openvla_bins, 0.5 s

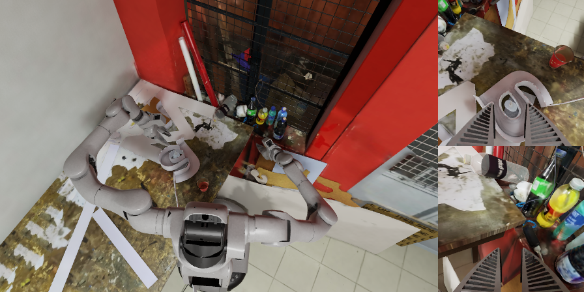R 254 -16 1627, -27 -30 91, 82 -57 5, 32. L -273 -34 1423, 42 44 80, -3 88 -47, 49. Camera 1529, 1 -47 -88

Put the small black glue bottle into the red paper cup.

159 119 152 130 135 116 69 128 128 128 128 128 128 107
